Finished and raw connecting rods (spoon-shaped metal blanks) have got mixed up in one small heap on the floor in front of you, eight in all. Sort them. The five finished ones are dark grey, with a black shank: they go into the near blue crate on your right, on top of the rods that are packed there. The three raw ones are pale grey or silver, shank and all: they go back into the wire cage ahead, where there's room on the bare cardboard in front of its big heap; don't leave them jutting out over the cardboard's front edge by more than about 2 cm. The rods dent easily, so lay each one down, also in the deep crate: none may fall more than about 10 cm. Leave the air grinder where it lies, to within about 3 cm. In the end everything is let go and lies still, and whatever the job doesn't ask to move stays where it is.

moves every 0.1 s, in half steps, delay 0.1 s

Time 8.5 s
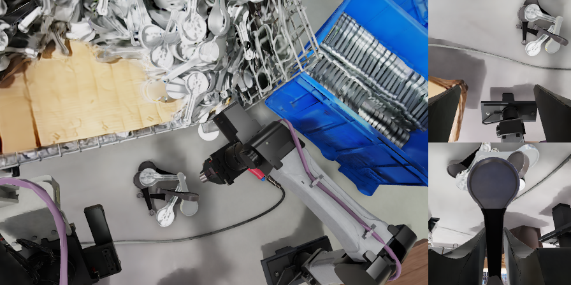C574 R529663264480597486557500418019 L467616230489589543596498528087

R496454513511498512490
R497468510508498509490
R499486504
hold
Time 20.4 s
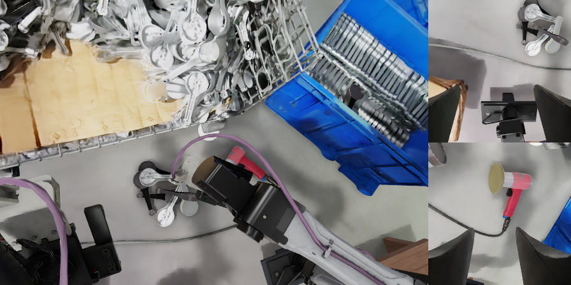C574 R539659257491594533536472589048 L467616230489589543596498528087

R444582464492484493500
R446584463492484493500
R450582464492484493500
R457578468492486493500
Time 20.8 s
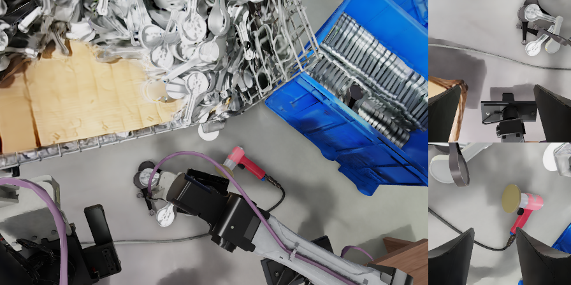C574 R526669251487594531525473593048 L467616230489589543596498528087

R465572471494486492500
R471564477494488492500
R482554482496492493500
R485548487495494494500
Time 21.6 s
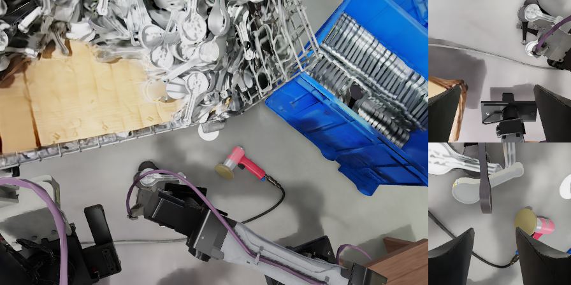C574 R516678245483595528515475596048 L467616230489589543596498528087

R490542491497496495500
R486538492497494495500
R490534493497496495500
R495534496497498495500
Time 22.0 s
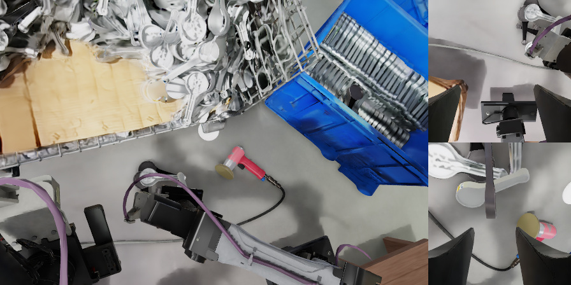C574 R515680244483595527512475596048 L467616230489589543596498528087

R496526501
R498524501
R498524499
R498524501
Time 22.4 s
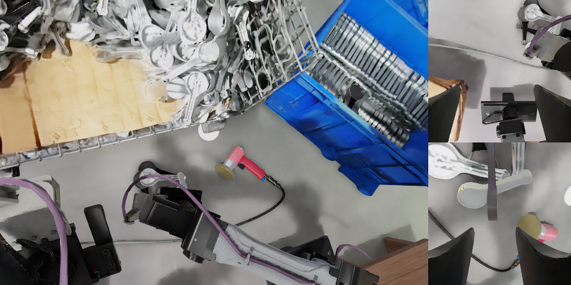C574 R514681243483595526512475596048 L467616230489589543596498528087

R500522500
R500514500
R500504500
hold
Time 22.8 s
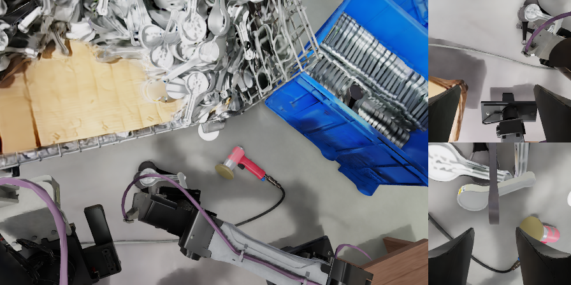C574 R514684243485595526511476596048 L467616230489589543596498528087

hold
R499526504
R496552505499500498500
R508578507498500493500
R521596506497500489500
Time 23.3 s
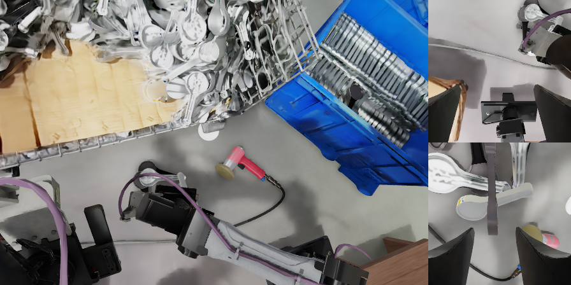C574 R511688245481595527512475596048 L467616230489589543596498528087

R524572505497500491500
R523548507496502493500
R518532510
R517522507
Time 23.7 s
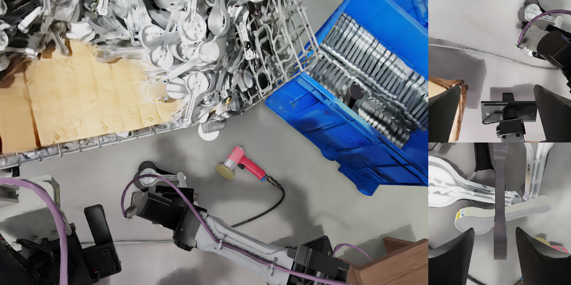C574 R511698244483595526510476597048 L467616230489589543596498528087

R521520506497502495500
R523514507498502493500
R521512506
R519510506
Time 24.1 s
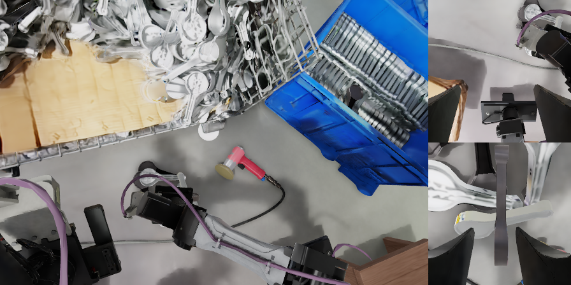C574 R511700244483595525509476597048 L467616230489589543596498528087

R519508506499504496475
R517508505499504496475
R513506504499502498463
R508504500501502498477
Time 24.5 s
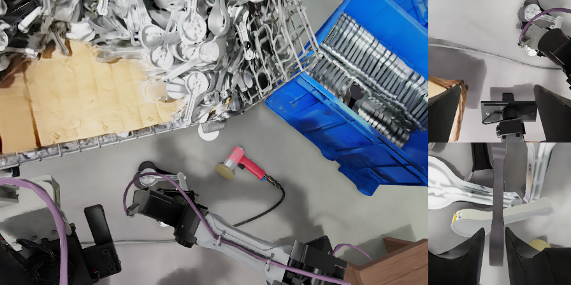C574 R513700245485596525510476597020 L467616230489589543596498528087

R504502499500500500485
R503502497500500500485
R503490497500500500485
R502476499
R509448505500502500490
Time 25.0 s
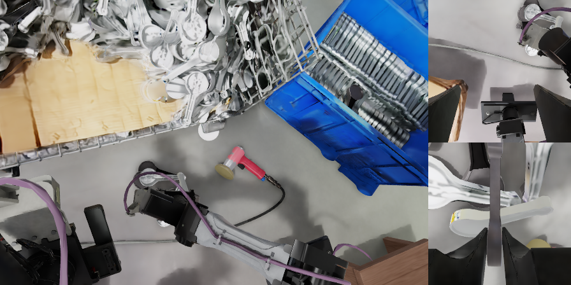C574 R513701246485596525510476597016 L467616230489589543596498528087

R511420514
R504400522501504504490
R494388540505506512490
R489382557507506519490
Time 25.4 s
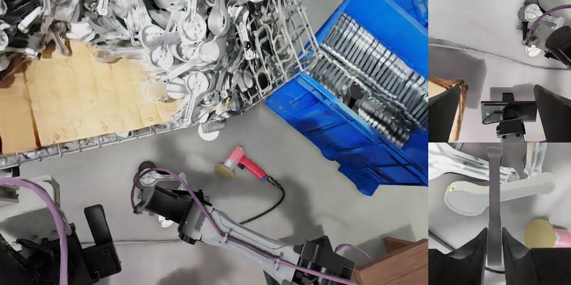C574 R521696245495598521510480597016 L467616230489589543596498528087

R497380566509506519490
R505388566509508519490 L506508502502500501493
R512394564509506517490 L509514505502500501493
R519396562509506517490 L513520504
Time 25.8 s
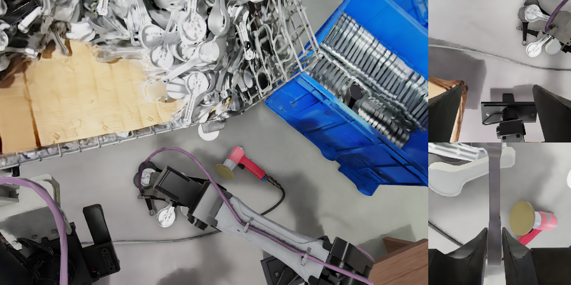C574 R526685253495598521517480597016 L467616231489589543596498528083

R521396561511508518490 L529534507507498504488
R526394560511508518490 L541548510511496505489
R527394556511508518490 L550558507509494505494
R532396553513510520490 L548562506509492505489
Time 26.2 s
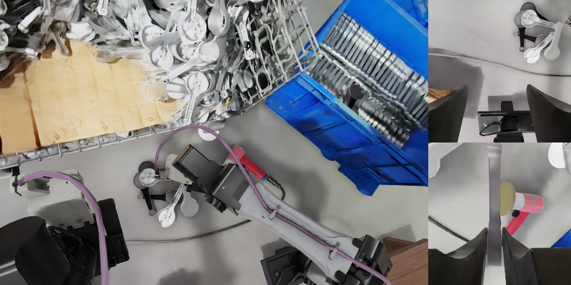C574 R534677261496598520523481595016 L471624234488587547597499526070

R536396548513510520490 L545568509509490505489
R539394543513510520490 L543568509507490504494
R540394539513510520490 L541568508507490506492
R541394537515512521490 L539568508508488507492
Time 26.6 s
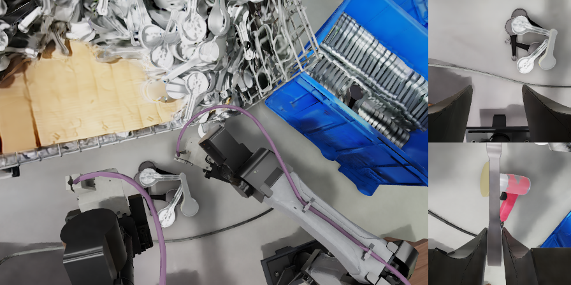C574 R544668267494598521532482593016 L480635238486584552597501525058

R544394536515512521490 L539566508510488507500
R545396532516512522490 L538566507510488507500
R547396531516512522490 L537566509510488507500
R550396528516512522490 L535566508508488507500
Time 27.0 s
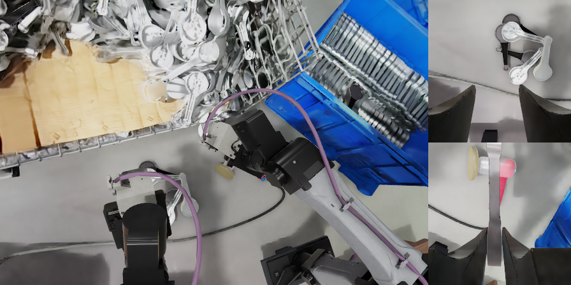C574 R554659271492597523542483589016 L489647241483581557597503526052

R551398526516514522490 L534566510508488507500
R553400524516514522490 L534568512510488507500
R553400524516512522490 L534572510508488507500
R555402525517512520490 L535578508506488508500
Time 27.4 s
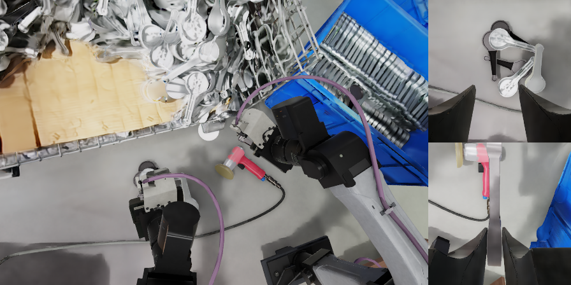C574 R566650275489596525552485584016 L497658244480576562596504527052

R555404525519512520490 L534580510506488508500
R555406525520512518490 L533578510508488509500
R557408525520512518490 L531578509508488509500
R558410530520512516490 L529578509507488511500
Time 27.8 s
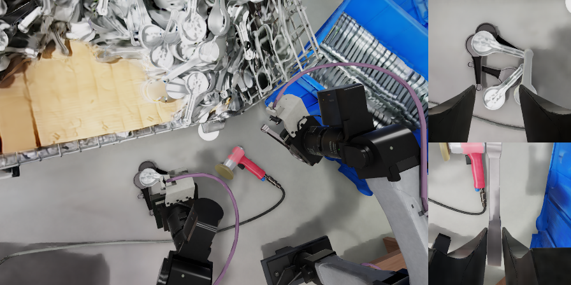C574 R578642278486595527562487577016 L505670248477571566596505528052

R560412530520512516490 L529576509505488510500
R555422533521510513490 L525572506505490510500
R544436534517508511490 L520560504506490508500
R533450531514504508490 L514550502506490508500
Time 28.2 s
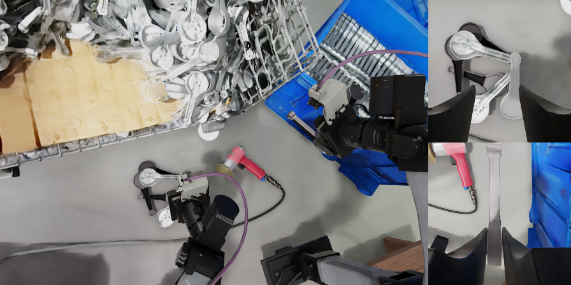C574 R589633283484593534571487569016 L512682251474568569595507530052

R525460528510502507490 L508542500504492507500
R518462524511502505490 L504534499505492506500
R515462521513502506490 L503530497503494505500
R508462515513500504490 L499522496503494505500
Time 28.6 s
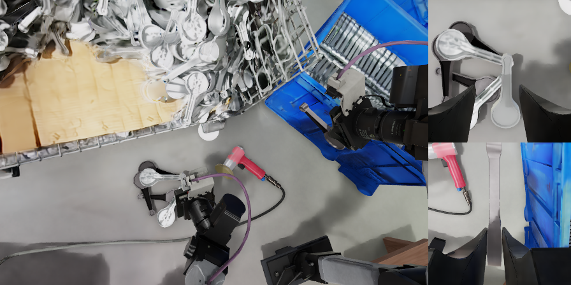C574 R595631287483592536574488566016 L515687253471565570594508532052

R506464514511500503490 L500520494501496504500
R506464516511500503490 L499518496501496504500
R509466519511502503490 L499520496501496504500
R509468517511502503490 L499520496501496504500
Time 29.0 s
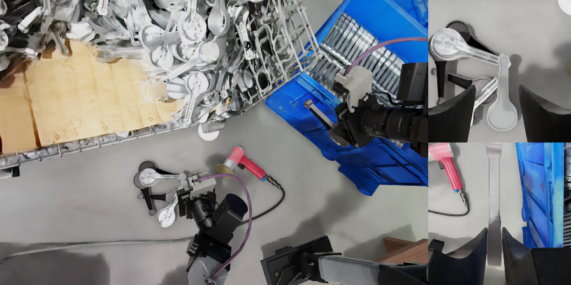C574 R597630288483591537575487565016 L516690253470564571594508532052

R507466517511500503490 L499518496
R502468513510500503490 L499514496
R497468510510498503490 L497510495
R496470507510498503490 L497506497
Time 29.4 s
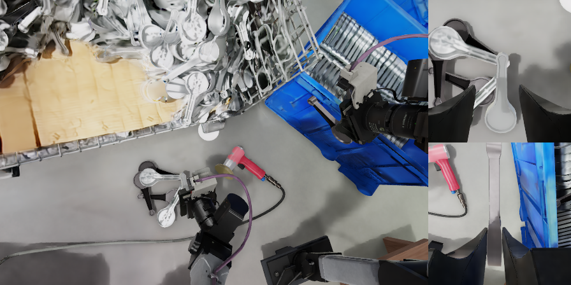C574 R599630290484591538576487563016 L517691253469564571594509533052

R496468507510498503490 L495506496
R496468507510498503490 L497506497
R496468507511498503490 L497506497
R496476505510498503490 L497506495
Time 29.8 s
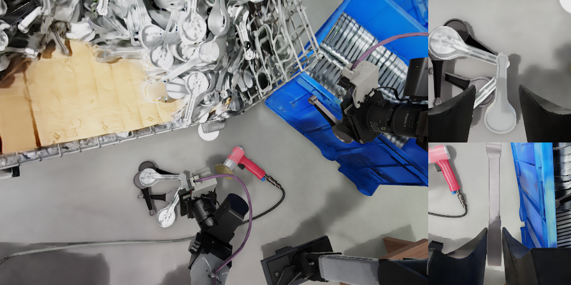C574 R599628290483591539576487563016 L517691253469563571594509533052

R498484501506498502490 L497504495
R498486499 L497502497
R500488500 L497502497
R501492498
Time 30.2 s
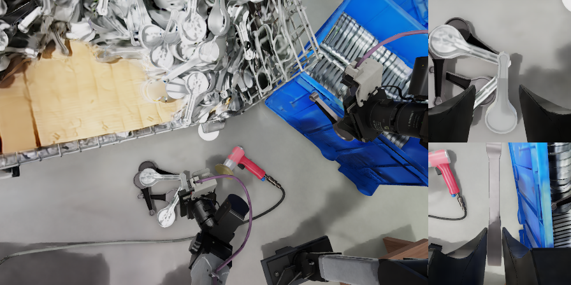C574 R598627291482590540576487564016 L517692253468563571594510534052

R501492498
R499496496
R499496496
R501496496
R501498498
